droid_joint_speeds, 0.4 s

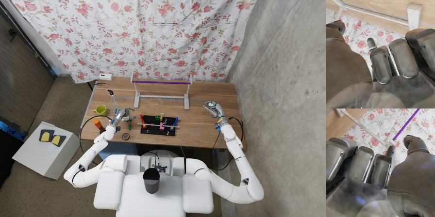R joints -115 -60 45 -126 50 -3 0, 488 -316 349, 41 86 -29, -82 49 30, 22, tips -60 -145 235, -57 -175 235, -29 -143 139, -8 -144 135, 11 -149 126. L joints 88 59 -3 -115 -7 -5 10, 478 227 171, 27 -74 -62, 93 36 -3, 45, tips -68 140 222, -68 198 223, -33 154 124, -12 156 120, 8 162 113. Camera -193 -43 1420, 51 2 -86, 5 -100 0

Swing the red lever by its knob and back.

[0.00, 0.00, 0.00, 0.00, 0.00, 0.00, 0.00, 0.75, 0.000, 0.000, 0.000, 0.000, 0.000, 0.000, 0.000, 0.000, 0.000, 0.000, 0.000, 0.000, 0.000, 0.000, 0.000, -0.49, -0.06, 0.44, 0.36, 0.19, -0.16, -0.14, 0.53, 0.000, 0.000, 0.000, 0.000, 0.000, 0.000, 0.000, 0.000, 0.000, 0.000, 0.000, 0.000, 0.000, 0.000, 0.000]
